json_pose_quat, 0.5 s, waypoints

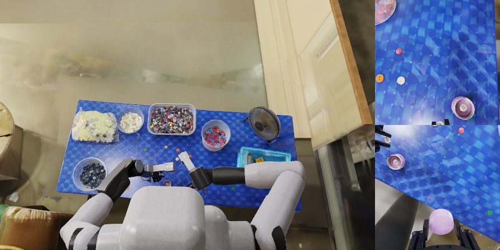R 207 -79 184, 1 0 -100, 44 -90 0, 42. L 281 98 58, 4 -40 -92, -100 -6 -2, 13. Camera 58 -22 1419, 34 -2 -94, -2 -100 1
{"right": {"position": [0.207, -0.079, 0.184], "rotation": [0.001, -0.974, -0.225, -0.003], "gripper": 0.042}, "left": {"position": [0.281, 0.098, 0.058], "rotation": [0.135, 0.713, -0.671, 0.155], "gripper": 0.013}}

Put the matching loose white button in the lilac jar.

{"right": {"position": [0.208, -0.079, 0.184], "gripper": 0.000}, "left": {"position": [0.233, 0.090, 0.082], "rotation": [0.173, 0.712, -0.653, 0.191], "gripper": 0.010}}
